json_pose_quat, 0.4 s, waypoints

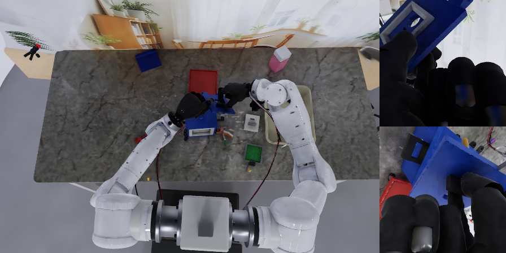R 462 -76 227, -54 68 -50, -83 -31 46, 9, tips -2 -136 206, 2 -143 192, -25 -123 111, 3 -113 108, 6 -116 93. L 462 -24 229, 15 -90 -41, 54 -27 80, 14, tips 22 143 194, 30 161 183, -4 137 98, 19 125 96, 23 129 78. Camera -14 32 1277, 34 2 -94, 4 -100 0
{"right": {"position": [0.462, -0.076, 0.227], "rotation": [0.084, -0.644, 0.580, 0.493], "gripper": 0.009, "thumb": [-0.002, -0.136, 0.206], "index": [0.002, -0.143, 0.192], "middle": [-0.025, -0.123, 0.111], "ring": [0.003, -0.113, 0.108], "little": [0.006, -0.116, 0.093]}, "left": {"position": [0.462, -0.024, 0.229], "rotation": [0.537, 0.791, 0.277, -0.094], "gripper": 0.014, "thumb": [0.022, 0.143, 0.194], "index": [0.030, 0.161, 0.183], "middle": [-0.004, 0.137, 0.098], "ring": [0.019, 0.125, 0.096], "little": [0.023, 0.129, 0.078]}}

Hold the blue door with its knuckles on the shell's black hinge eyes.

{"right": {"gripper": 0.000, "thumb": [-0.002, -0.135, 0.206]}, "left": {"position": [0.463, -0.027, 0.228], "rotation": [0.537, 0.791, 0.277, -0.093], "gripper": 0.013}}
